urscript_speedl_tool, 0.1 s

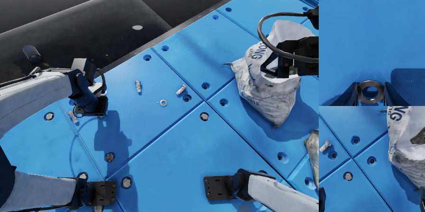R 299 266 217, -3 89 46, 100 2 4, 98. L -229 547 205, -1 100 2, 100 1 0, 29. Camera 566, 2 92 40, 100 -2 0

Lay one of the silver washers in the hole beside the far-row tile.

speedl(in_tool([0.000, 0.000, 0.000, 0.00, 0.00, 0.00]), a=5) # right
rq_move(0) # right
speedl(in_tool([0.083, 0.249, -0.063, -0.01, 0.06, 0.43]), a=5) # left
rq_move(194) # left
